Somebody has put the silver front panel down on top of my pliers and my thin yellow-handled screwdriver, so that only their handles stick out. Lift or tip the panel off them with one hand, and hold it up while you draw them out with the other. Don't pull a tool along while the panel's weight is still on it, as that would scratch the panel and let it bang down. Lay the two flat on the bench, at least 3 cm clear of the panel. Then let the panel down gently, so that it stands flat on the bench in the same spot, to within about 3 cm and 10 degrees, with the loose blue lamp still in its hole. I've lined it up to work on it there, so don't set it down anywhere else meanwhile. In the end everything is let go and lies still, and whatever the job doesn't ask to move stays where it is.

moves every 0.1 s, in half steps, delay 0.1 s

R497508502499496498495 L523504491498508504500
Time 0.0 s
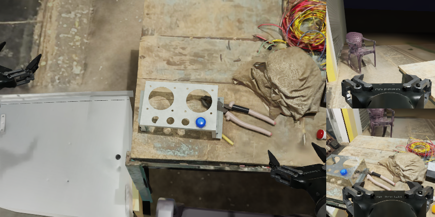C567 R570694308486556582598499518102e542660168 L413687370534522591594499465102e360686216

R490514503496492498495 L544508484497516506500
R489520504495488499489 L564508479495524507500e446488531
R488520507496488498492e534472506 L569510476494526510500e441486541
R492520507496490498495e533470504 L558508480496522509500
R489524502494488497491 L563510477495522507494
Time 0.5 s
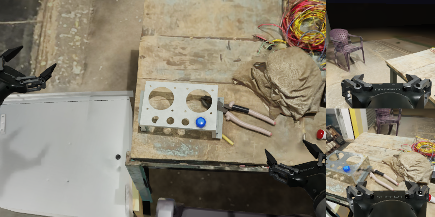C567 R568697310481558579597497526091e546657170 L425690366547528584587503451102e351684222

R488526503495488499492 L568512477494524510494
R489522504495490499494 L561512478496522509495
R490520506495490499491 L560512479495522507500e470490548
R490520506496488498492 L565516476493524508500e469488558
R491520505496488498495e530476515 L558512480496522509500
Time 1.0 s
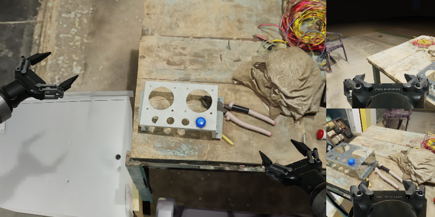C567 R565703310474562574593497535080e551653172 L441692360560535572575507434097e346683232

R490520506494488497491e531474517 L560514476494522510495
R490522506494488497492 L565518476494524510495
R490520506496490498494 L560512479495522507500
R491520505496490498491 L557516478494522510500e490484566
R488520507496488498492 L563516477494524510500e492480577
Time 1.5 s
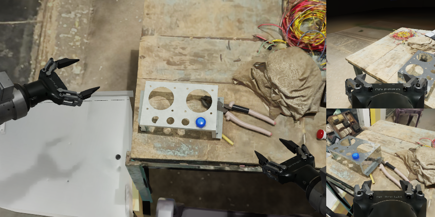C567 R562708311468565569589497545068e557649177 L457695354570543557559509420092e344681246

R491518508496488498494 L558514480496522509500
R491520508495488499491e521486525 L559518477494522510494
R491520508494488497492 L563518477494524510494
R492518507495490496494 L558512480496522509500
R490518506496490498491 L555518479494520510500e490446598
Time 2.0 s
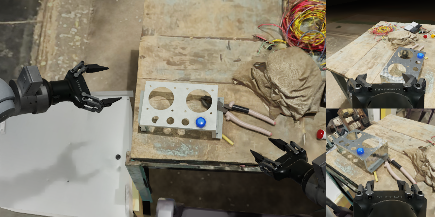C567 R559713313463569562584497554055e561647183 L473698348577551539541509409087e345675265

R490522506495488499492 L560520479494522513500e504442602
R492518507496488498494 L553516483497522511500
R493518508496490498491 L553516483496522509495
R489520509496488498492 L561520478494524510495
R491518508496490498495 L557516483494520510500e543460570
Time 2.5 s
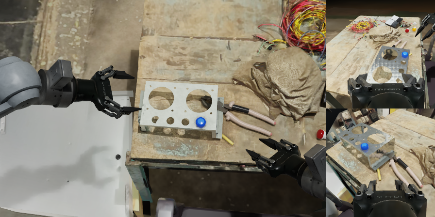C567 R556718314458572556578497562043e564647189 L488701342578559521521507403085e348665285

R492516510496490498493 L554518485494520510500e546458566
R490520511495488499494 L559524482495524512500
R490518511495490499500 L557520483496522509500
R490516511496490498500 L554526489496518509500
R488516512496490498500 L549530492494518510500e562460547
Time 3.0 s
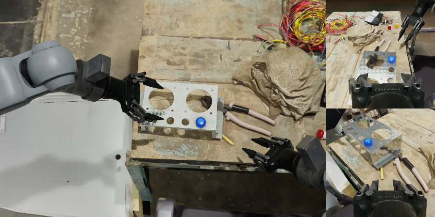C567 R553723315455575548572498570034e565649196 L503705336576565503501504400083e362657300

R488516512497490499500 L546526492495518507500e558456545
R492510507497494499500 L524520502500510507500
R495508507 L519524501
R494508506 L521522497
R493510504 L520520498e518486511
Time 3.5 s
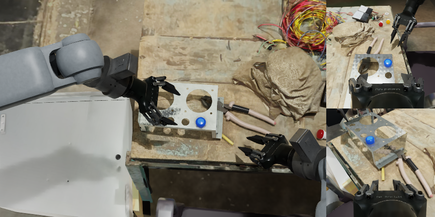C567 R551725317453576544567499574034e564650201 L512709334572569494491501400083e373651307

R496508505 L513520499e513482514
R497506506 L509516504
R497504506 L510512501
R498506504 L512510500
R498506504 L512512500e511486510
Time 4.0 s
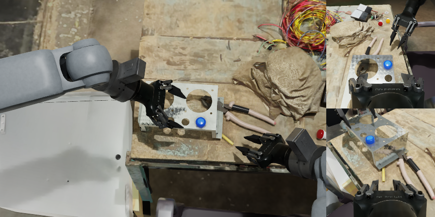C567 R550727318453576544567499574034e564652202 L516713333572569494491501400083e377649309

R498504504 L509512499e510480513
L502508503
L500504504
hold
hold
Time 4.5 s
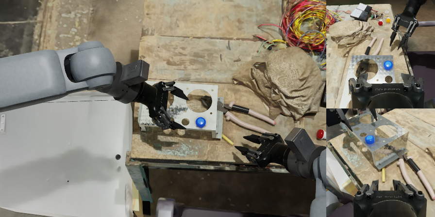C567 R550728318453576544567499574034e564652202 L517714333572569494491501400083e378647310

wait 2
L505502497
L511506496
L512508493
L510510494e508488507
L510510494e508484509
L506506499
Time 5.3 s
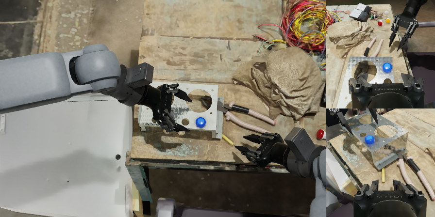C567 R550728318453576544568499574034e564652202 L520715332572569494491501400083e380646310

L506506499501500497500
L509510499
L510514497e513490506
L511512496e515484510
L509512499
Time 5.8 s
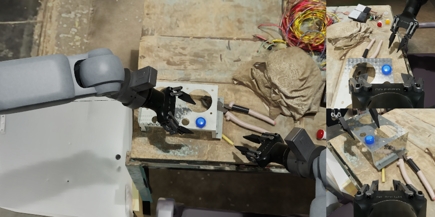C567 R550728318453576544568499574034e564652202 L523717331573568494491501400083e383645311

L509510499
L504508500
L504510500
L508512498e514490504
L510514497e516488504
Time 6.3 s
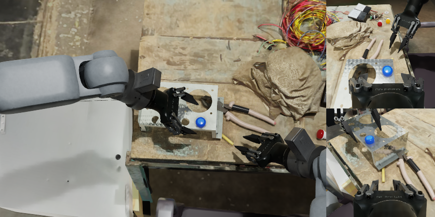C567 R550728318453576544568499574034e564652202 L525719331573568494491501400083e385644312

L510512501
L509512504
L510512501
L504512500
L499510498499500503460
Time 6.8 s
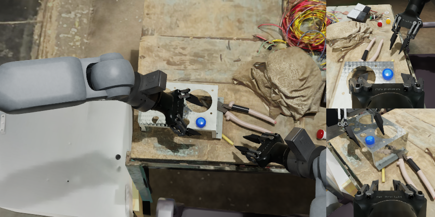C567 R550728318453576544568499574034e564652202 L528720331574567494491502400083e389642312

L494510497499500503460
L500500500500500500460
L500500500500500500460
L499502503500500500460
L497504502501500502469
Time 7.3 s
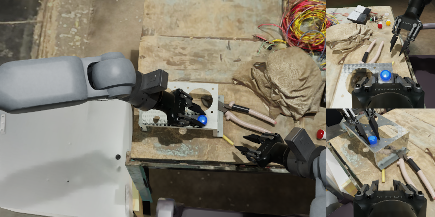C567 R550728318453576544568499574034e564652202 L529719331574567494490502400028e389642312

L495504503501498502476
L495506503501498502476
L495504503500500500476
L495506503
L495506503
